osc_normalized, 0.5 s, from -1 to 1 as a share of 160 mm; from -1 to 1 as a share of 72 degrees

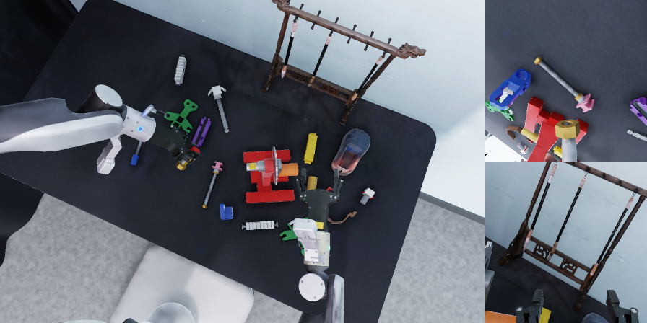R 562 -176 183, 92 40 4, 36 -85 39, 69. L 473 130 164, 19 -61 -77, 61 68 -40, 24. Camera 321 -96 1029, 21 11 -97, 48 -88 0

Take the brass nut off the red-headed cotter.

[-0.360, 0.426, 0.383, 0.016, -0.076, 0.122, -0.15, 0.061, -0.017, 0.428, -0.432, 0.026, 0.225, 1.00]
